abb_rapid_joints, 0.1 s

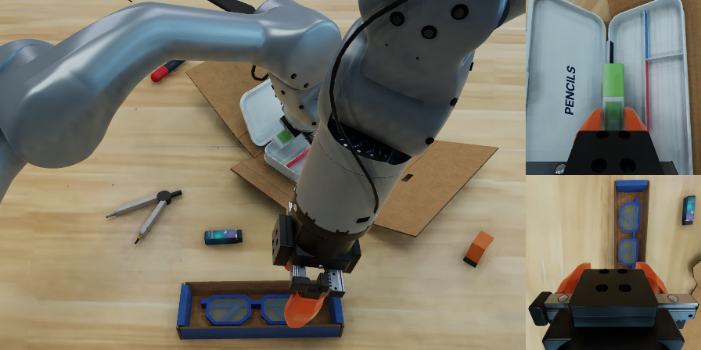R joints 64 118 -96 57 6 -28, 176 3 112, -1 21 -98, 100 4 0, 55. L joints -50 148 -125 38 31 7, 512 -16 39, 65 1 -76, -58 -64 -50, 22. Camera -62 19 521, 69 4 -72, 4 -100 -1
T_ROB_R: MoveAbsJ [63.9,118.3,-96.0,57.1,5.6,-28.2], vmax, fine, tool0;
T_ROB_R: g_MoveTo 54.6;
T_ROB_L: MoveAbsJ [-49.6,148.1,-124.8,38.1,31.1,7.5], vmax, fine, tool0;
T_ROB_L: g_MoveTo 22.4;

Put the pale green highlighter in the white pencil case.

T_ROB_R: g_MoveTo 55.9;
T_ROB_L: MoveAbsJ [-49.6,148.6,-123.6,36.7,31.1,7.5], vmax, fine, tool0;
T_ROB_L: g_MoveTo 0.0;
